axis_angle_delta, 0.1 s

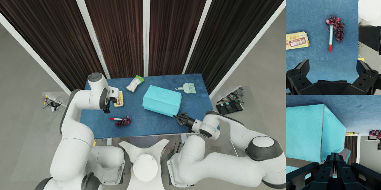R 342 -232 101, 54 82 -22, -84 55 -1, 1. L 324 251 313, -1 1 -100, -100 -1 1, 85. Camera -87 -5 1213, 48 3 -88, 2 -100 -2

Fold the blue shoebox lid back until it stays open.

right position: 0.6 -0.7 5.0; rotation: 0.58 0.00 -0.81 1.8; gripper: 0.0
